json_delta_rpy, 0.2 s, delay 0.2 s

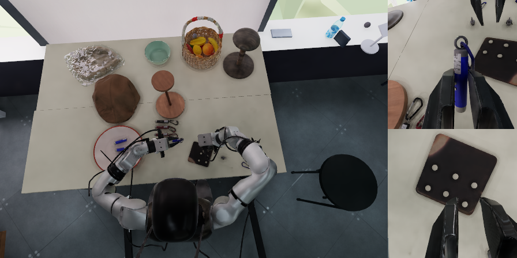R 266 -114 80, -6 43 -90, 99 10 -1, 21. L 283 23 116, 32 -86 -40, -93 -22 -29, 12. Camera 62 -43 989, 30 -1 -95, -1 -100 1

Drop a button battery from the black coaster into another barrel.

{"right": {"position": {"x": 0.3, "y": -6.4, "z": -17.2}, "rotation": {"roll": 0.1, "pitch": 0.0, "yaw": -0.3}}, "left": {"position": {"x": 5.6, "y": -2.9, "z": -12.5}, "rotation": {"roll": 12.2, "pitch": -1.5, "yaw": 1.9}, "grip": 0.00}}
